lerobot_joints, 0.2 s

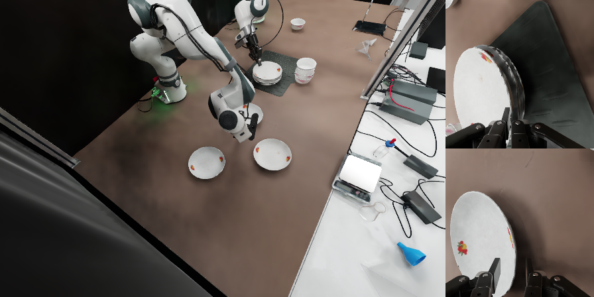R joints -23 30 7 -117 30 120 -56, 498 -557 37, -20 57 -80, 21 -77 -60, 34. L joints -49 35 -16 -111 94 150 -29, 349 -81 66, 58 -28 -77, -70 31 -64, 5. Camera 850 -1139 860, -36 42 -83, 83 55 -8
{"right_j1.pos": -23.1, "right_j2.pos": 30.1, "right_j3.pos": 7.4, "right_j4.pos": -117.0, "right_j5.pos": 29.9, "right_j6.pos": 120.4, "right_j7.pos": -55.7, "right_grip.pos": 39, "left_j1.pos": -49.2, "left_j2.pos": 35.0, "left_j3.pos": -15.7, "left_j4.pos": -110.9, "left_j5.pos": 93.7, "left_j6.pos": 150.5, "left_j7.pos": -29.2, "left_grip.pos": 6}

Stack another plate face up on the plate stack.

{"right_j1.pos": -23.7, "right_j2.pos": 31.2, "right_j3.pos": 8.3, "right_j4.pos": -117.3, "right_j5.pos": 32.5, "right_j6.pos": 122.5, "right_j7.pos": -57.3, "right_grip.pos": 39, "left_j1.pos": -50.2, "left_j2.pos": 37.4, "left_j3.pos": -15.2, "left_j4.pos": -108.2, "left_j5.pos": 94.0, "left_j6.pos": 149.5, "left_j7.pos": -29.6, "left_grip.pos": 24}
